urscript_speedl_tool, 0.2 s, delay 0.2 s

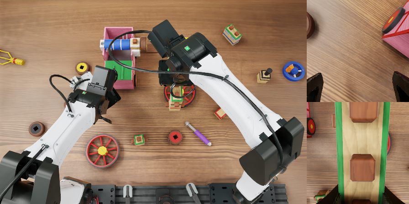R 61 700 310, -1 97 23, 100 1 1, 31. L -183 822 284, -17 91 37, 81 -9 58, 75. Camera 905, -1 95 32, 100 1 0

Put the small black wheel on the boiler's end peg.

speedl(in_tool([0.000, 0.000, 0.000, 0.00, 0.00, 0.00]), a=5) # right
rq_move(255) # right
speedl(in_tool([0.039, -0.075, 0.010, 0.08, -0.12, 0.02]), a=5) # left
rq_move(45) # left
